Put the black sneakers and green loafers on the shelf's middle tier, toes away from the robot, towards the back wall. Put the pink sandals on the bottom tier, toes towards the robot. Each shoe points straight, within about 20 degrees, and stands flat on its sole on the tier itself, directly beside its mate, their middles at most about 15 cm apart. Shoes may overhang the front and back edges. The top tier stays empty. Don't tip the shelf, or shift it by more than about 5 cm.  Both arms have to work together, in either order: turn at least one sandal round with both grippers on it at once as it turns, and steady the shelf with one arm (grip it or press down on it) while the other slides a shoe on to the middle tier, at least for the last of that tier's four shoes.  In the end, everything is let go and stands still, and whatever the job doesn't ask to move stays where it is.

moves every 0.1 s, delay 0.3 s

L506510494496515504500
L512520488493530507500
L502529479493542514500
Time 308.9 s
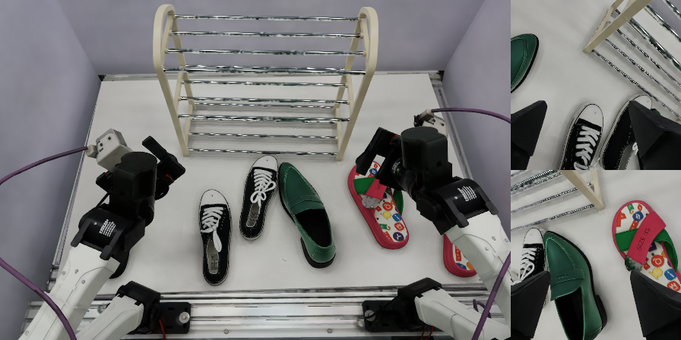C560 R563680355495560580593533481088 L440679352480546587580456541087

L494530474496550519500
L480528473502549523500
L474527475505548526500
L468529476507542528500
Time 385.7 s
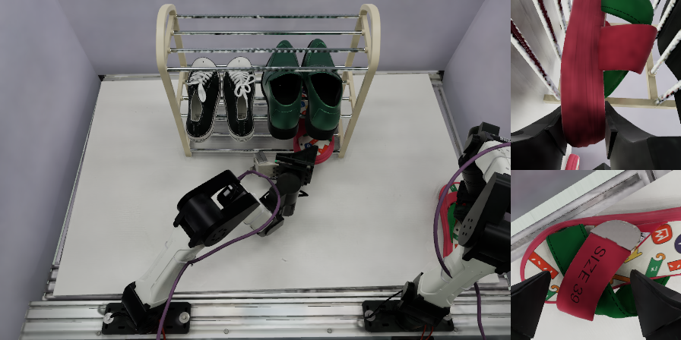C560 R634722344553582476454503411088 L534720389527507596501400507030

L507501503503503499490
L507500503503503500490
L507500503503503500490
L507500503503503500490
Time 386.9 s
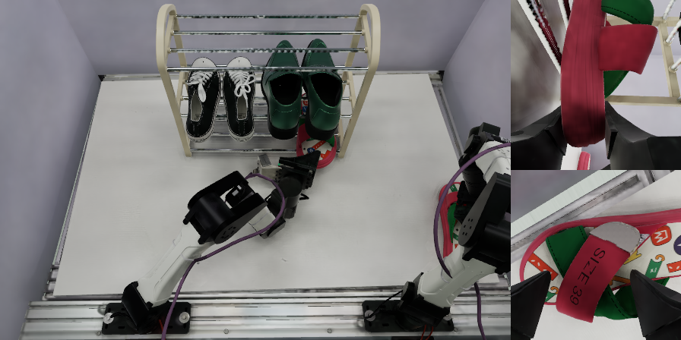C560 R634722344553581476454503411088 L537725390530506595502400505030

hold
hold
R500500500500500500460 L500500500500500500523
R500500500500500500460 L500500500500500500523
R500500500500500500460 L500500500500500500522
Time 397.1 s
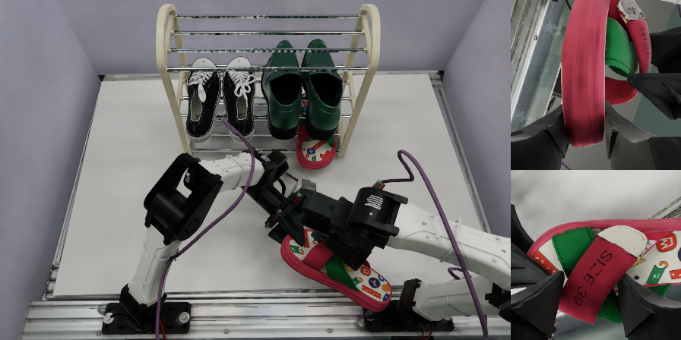C560 R538699314510594533577513438058 L522708316572517433533406513031

R488496516503483499490 L495496515506484499490
R487496516503482499490 L495496516507483498490
R488496517503481499490 L496495517507481498490
R488496518504479498490 L496495519508479498490
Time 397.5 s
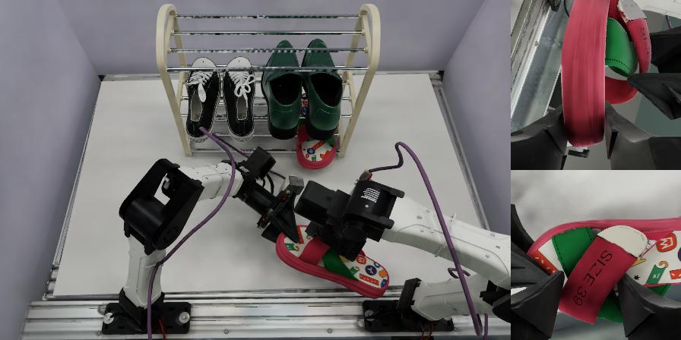C560 R535699317506594535584514448058 L519707318580516442531406516031

R487496518504477498490 L496494520508477498490
R485495520505473497490 L496494523509472497490
R484495521505470497490 L496494525510468497490
R481495524506462496490 L494495532511458496490
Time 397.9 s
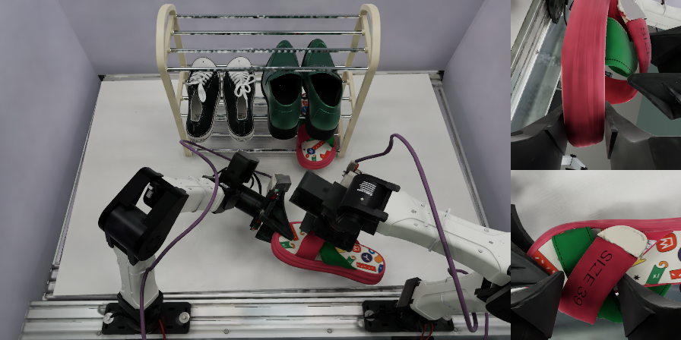C560 R532698321503593536590514458058 L516707320586517452528406518031

R479495526508456496490 L493494539512450496490
R478495528509451497490 L491494542512443496490
R477494528510449498490 L488494546511438496490
R479493525510450499490 L488492543511440496490
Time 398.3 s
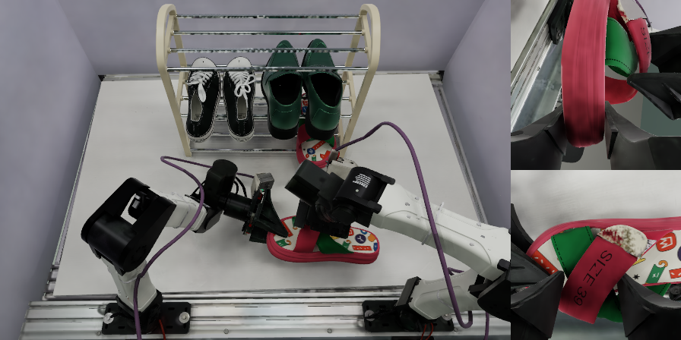C560 R528698327495592538598513482058 L513707322595517476522405520030

R482493521510453499490 L488491542510442496490
R483493518509457500490 L487491541509445496490
R484493516509459501490 L485491540508447496490
R485494514508461502490 L484491539508448496490
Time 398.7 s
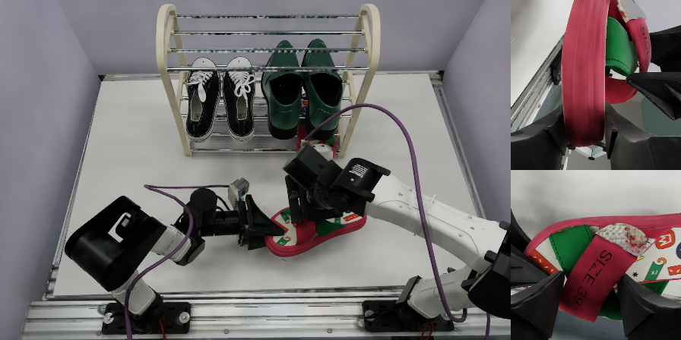C560 R524699334481590538597510522058 L511709325597517516514403519030

R485494513508462503490 L482490538508449496490
R485494511508463504490 L481491536507450497490
R485495511508463504490 L479492535507451497490
R485496509507462505490 L478493534507451498490
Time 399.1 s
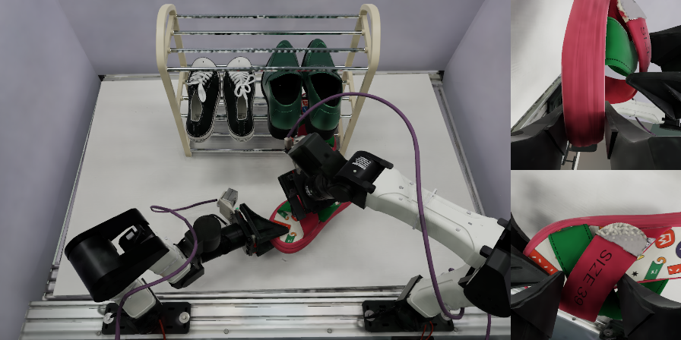C560 R522699338470589535585508552058 L513709327587516547509402517030

R486496509507461506490 L479492533507450498490
R488495508507459507490 L483492532507450499490
R489494506507458507490 L484492529507450499490
R491495507506460506490 L489493525506455500490
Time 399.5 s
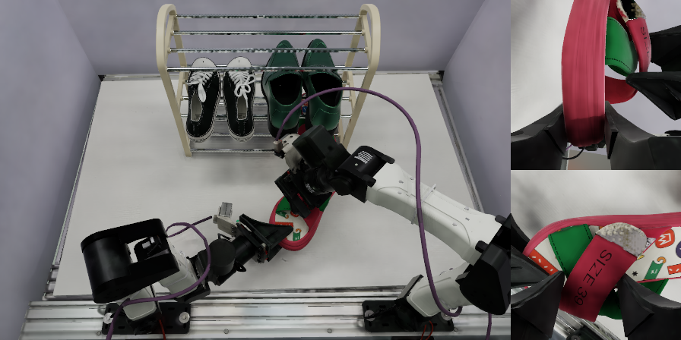C560 R521699341459587529566506575058 L515710328569514571506401514030

R492496507505463506490 L492494520505460500490
R494498507504473504490 L497495514503471499490
R497500507503481503490 L501496508502481498490
R496499505502488502490 L497496506502487498490
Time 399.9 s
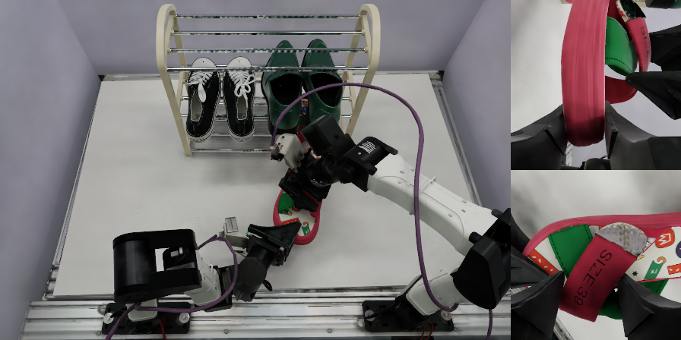C560 R521699345450585520542504591058 L518710331546512588505401511030

R496498504502491502490 L494494505502491498490
R494497503502493503490 L492493504502493498490
R494497502502494503490 L492493503502494498490
R495497502502494503490 L492493503502494498490
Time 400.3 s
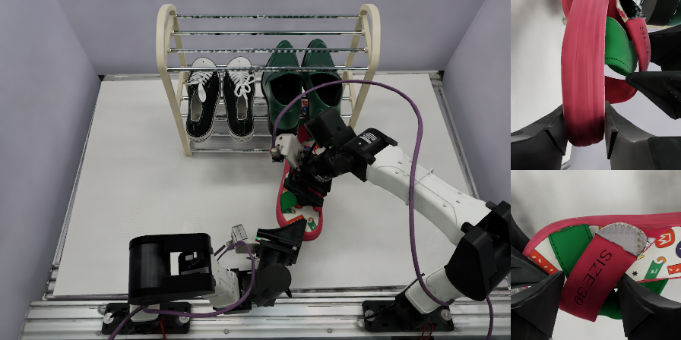C560 R521700347447584511525503597058 L521711333529511595504401511030

R495497502502494503490 L492493503502494498490
R495497502502495503490 L493493503502494498490
R496497502502497502490 L494494503502495497490
R498497503 L495493503502496497490
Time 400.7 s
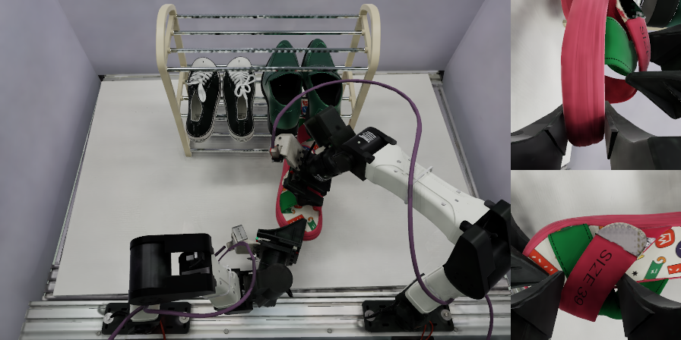C560 R521700347446584510523504597058 L521711333528511595505401510030

R499497503 L495494503501497497490
R499498503 L496494503501497496490
R500499503 L496495503501497496490
R500499503 L496495503501497496490
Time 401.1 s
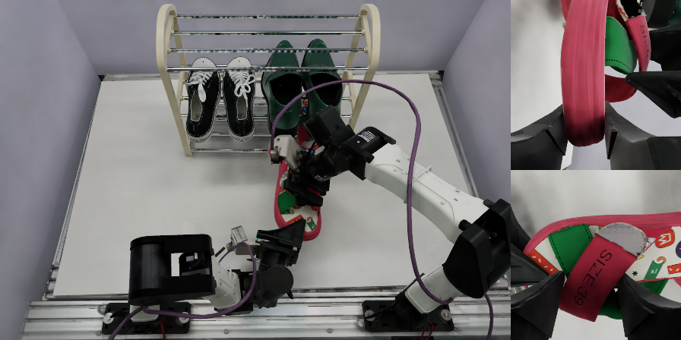C560 R520700346444583508518503598058 L521711333526511596506401510030

R500499503 L497495502501498496490
R501499503 L497496502500498496490
R501500502 L497496502500498497490
R501500502 L498497502500499497490
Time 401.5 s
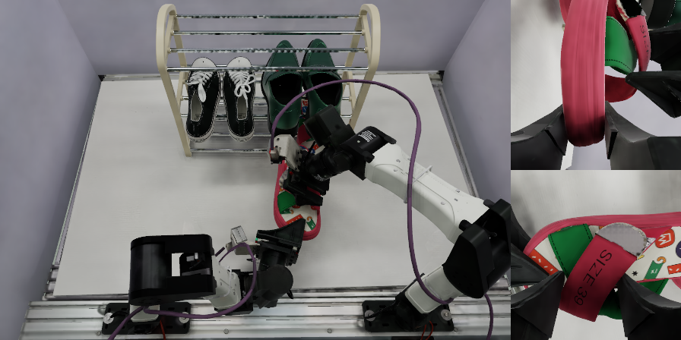C560 R520699347444582508518503598058 L521711333525510596506401509030

R501500502 L498497502500499497490
R501500502 L498497501500499497490
R501500502 L498497501500499497490
L498497501500499497490
L498497501500499497490
L498497501500499497490
L499497501500499497490
L499497501
L499498501
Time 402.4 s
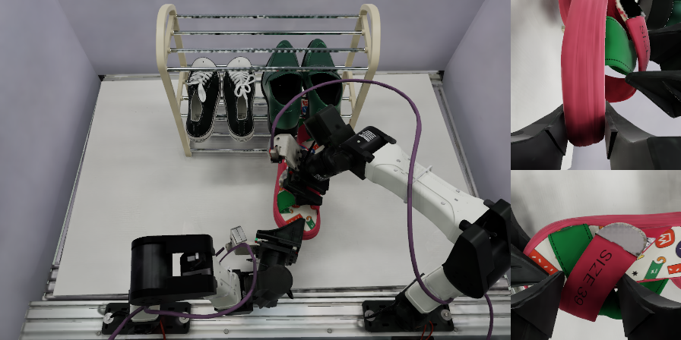C560 R520699347444582508518503598058 L520710333525510596506401509030

L500498501
L500498501
L500498500
L500498500
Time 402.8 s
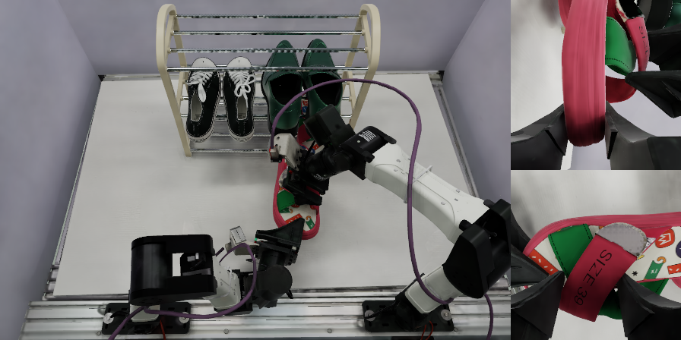C560 R519699347444582508519503598058 L520710333524509597505400508030

L500498500
L500498501
L500498500
hold
R501500500501499500531 L500498500
R501500500501499500531
R501500500501499500529
R501502494 L501508499500502508490
R503503492496499498500 L501510499500502511490
R503503491496499498500 L501510499500502511490
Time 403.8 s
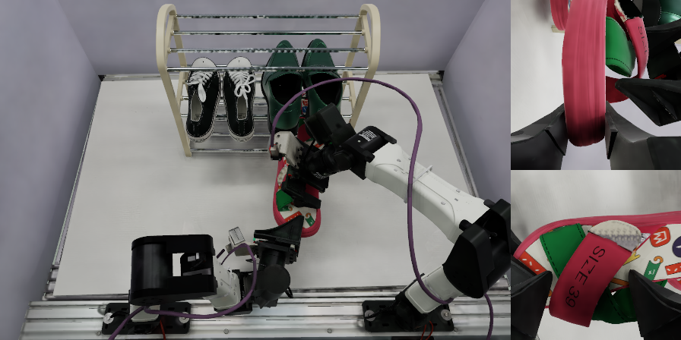C560 R519699349443581512520500598085 L520707333524507597494401509030

R503503491496499498500 L501510498500502511490
R503503492496500498500 L501510498500502510490
R503503493497500499500 L501510499500502510490
R503491492496500499500 L500508499500501508490
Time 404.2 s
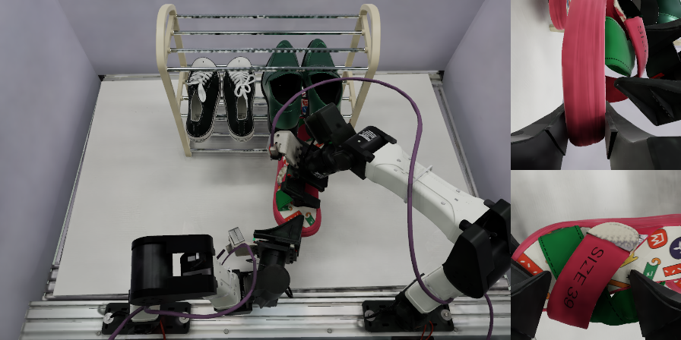C560 R519698349443581512519499598087 L520707333524507597493401509030

R502480492496500499500 L500507499500501506490
R501462493 L501505499500501504490
R499450496 L501503500
R502452498499502501500 L494503498500502499490
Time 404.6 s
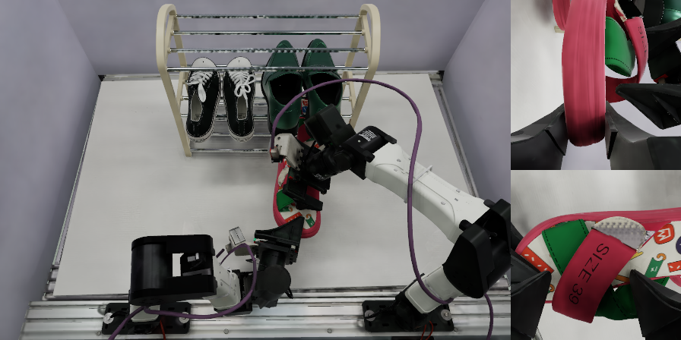C560 R520699348445583510519502598087 L520708333524508597499400508030

R505461499498503500500 L487504497500502496490
R518477498496508499500 L476509496500503495490
R528487498495512498500 L469511496500503493490
R547494497496519499500 L474512497500503495490
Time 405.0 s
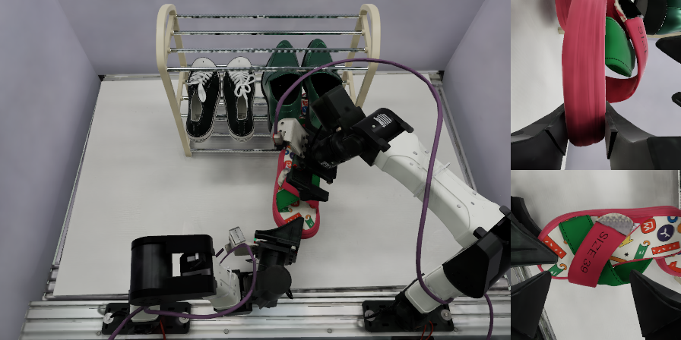C560 R522683347445583510520501598087 L519710333524509597502400508030

R559492496499524501500 L480514499499502498490
R566491493502527503500 L492510499
R564492493503526504500 L498506499499502498490
R547495497503521504500 L501504499499502497490
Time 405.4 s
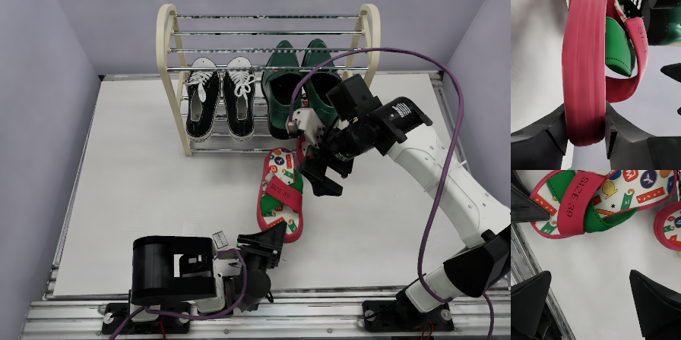C560 R532680347449585513532505595087 L509714332524509597503400508030

R532499501503515504500 L501504499499502498490
R513502503501508503500 L501505499499502498490
R502503503501503503500 L501505499499502498490
R496502504 L501504499
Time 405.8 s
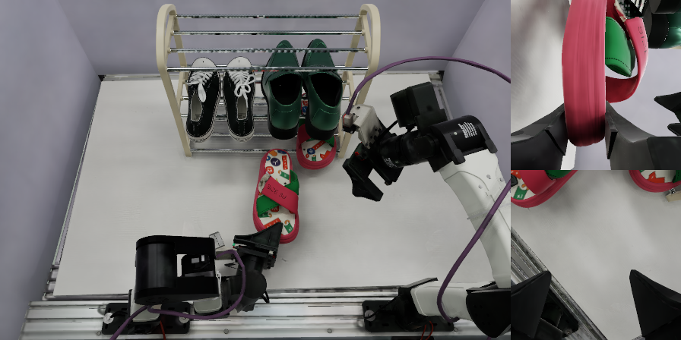C560 R553676344453583530556502583087 L508715332524509597503400509030

R494502504 L500502499
R494501504501500503500 L500499500
R494500505501500503500
R494499505502500503500
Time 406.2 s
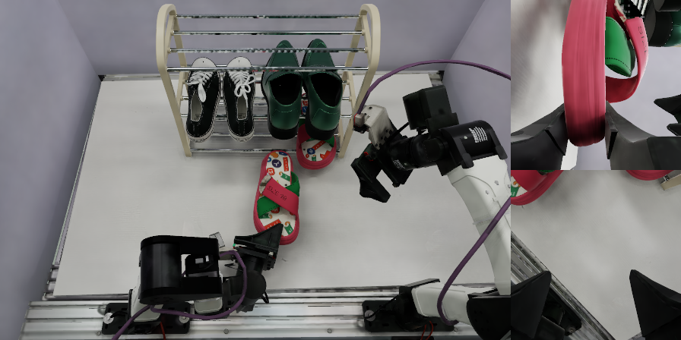C560 R556677344455583532560502580087 L508716332525509596504400509030

R494498505502500503500
R495499504
R496498502
R497499501
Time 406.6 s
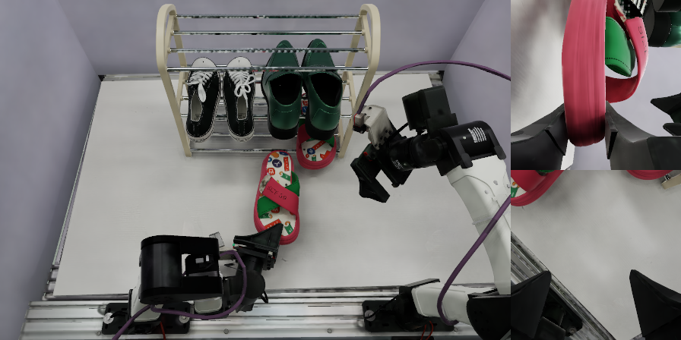C560 R556677344455583532561502580087 L508716332526509596501400509030

R498499500
hold
hold
hold
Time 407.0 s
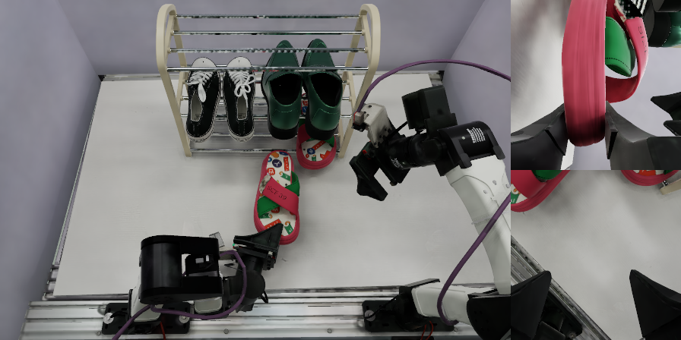C560 R555677345453582533561502579087 L508716332526509596501400509030

L505499505500504500490
L511496510500508500490
L511495520501508500490
L510495525501507500490
L511495529502506500490
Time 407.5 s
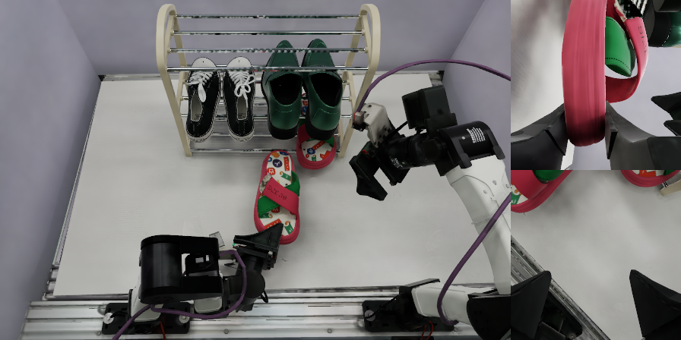C560 R555677345453582533561503580087 L508716333526510596501400510030

L512494531502506500490
L515491534502506499490
L516489535503506498490
L516489537503506499490
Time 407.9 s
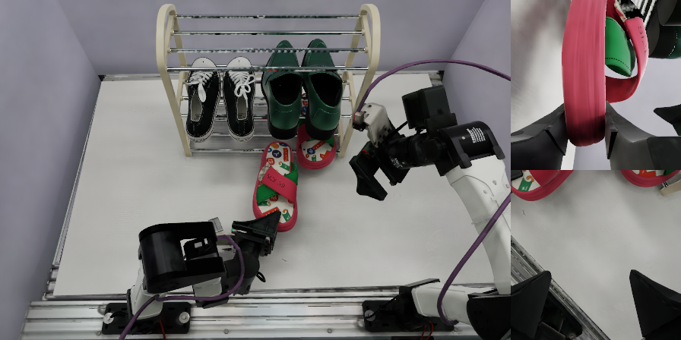C560 R555677345453582533561503580087 L507717341528511595502401511030

L516492539503506500490
L516493542503506501490
L516493545502506501490
L515494549502506502490
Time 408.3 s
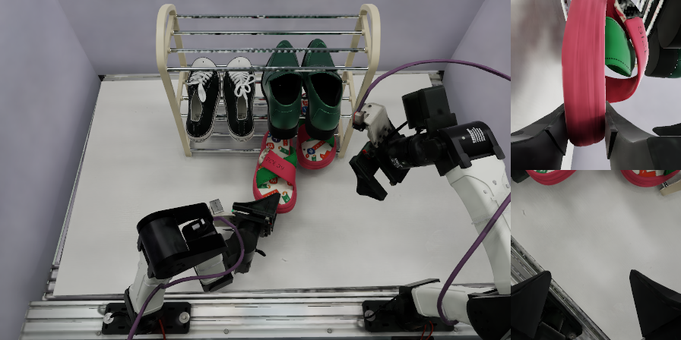C560 R555677345453582533561503580087 L507716354528511595501401511030

L515493552502506502490
L512493556502504502490
L509493557503503501490
L507496546503502501490
